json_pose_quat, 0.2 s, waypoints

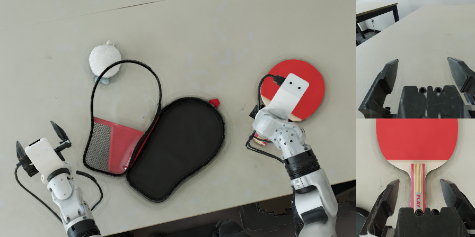R 360 -262 42, 34 -39 -86, -75 -67 1, 69. L 440 298 55, 92 35 -15, 35 -93 2, 84. Camera 79 44 949, 34 -8 -94, -23 -97 0
{"right": {"position": [0.360, -0.262, 0.042], "rotation": [0.115, 0.880, -0.392, 0.242], "gripper": 0.069}, "left": {"position": [0.440, 0.298, 0.055], "rotation": [0.110, -0.746, -0.143, -0.642], "gripper": 0.084}}

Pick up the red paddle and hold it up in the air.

{"right": {"position": [0.362, -0.259, 0.028], "rotation": [0.110, 0.882, -0.395, 0.230], "gripper": 0.064}}
